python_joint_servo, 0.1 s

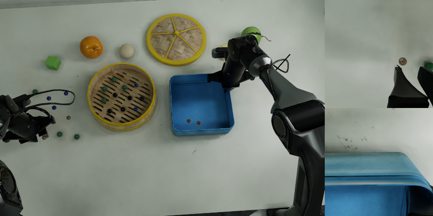R joints 13 131 -101 1 70 14, 423 -196 26, -8 -1 -100, -2 -100 1, 3. L joints 20 103 -61 -1 53 1, 296 403 44, -2 -1 -100, 34 -94 1, 28. Camera 56 34 855, 35 -1 -94, -7 -100 -1
right.servo_j([0.224, 2.288, -1.769, 0.015, 1.217, 0.242])
right.gripper.move(0.003)
left.servo_j([0.357, 1.790, -1.063, -0.026, 0.926, 0.023])
left.gripper.move(0.028)

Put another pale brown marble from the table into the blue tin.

right.gripper.move(0.000)
left.servo_j([0.357, 1.819, -1.060, -0.025, 0.895, 0.023])
